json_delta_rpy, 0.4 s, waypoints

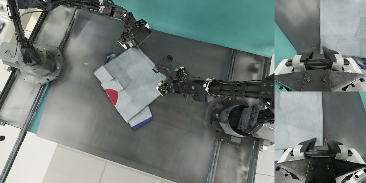R 108 -133 24, 35 23 -91, 81 -55 17, 36. L 241 46 37, -7 -41 -91, -83 53 -18, 31. Camera -167 -59 804, 22 6 -97, 29 -96 1

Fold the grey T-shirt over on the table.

{"right": {"position": {"x": 4.3, "y": -2.8, "z": -15.9}, "rotation": {"roll": -1.0, "pitch": -0.1, "yaw": -0.4}}, "left": {"position": {"x": -3.9, "y": 3.5, "z": -23.8}, "rotation": {"roll": 1.1, "pitch": 0.7, "yaw": -0.4}, "grip": 0.41}}
